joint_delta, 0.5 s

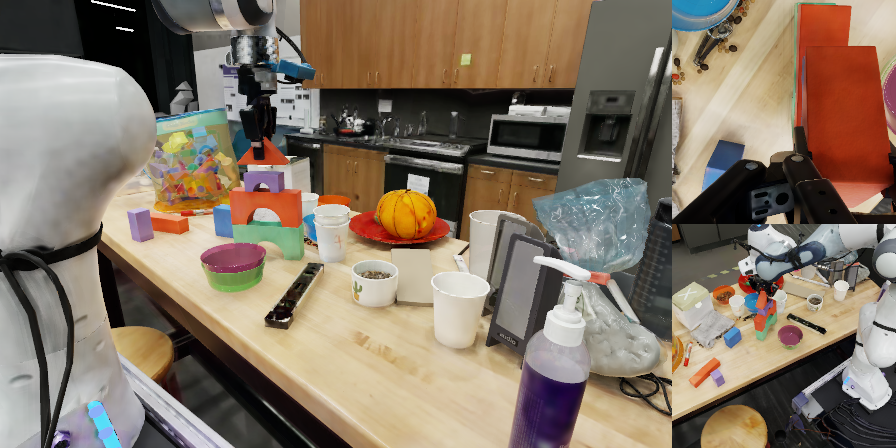R joints 51 -10 -31 -132 -6 124 -91, 459 166 228, 0 0 -100, -90 -43 0, 37. Camera -92 -425 345, 76 56 -32, 59 -81 -1

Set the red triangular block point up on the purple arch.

R502513496488506523495464
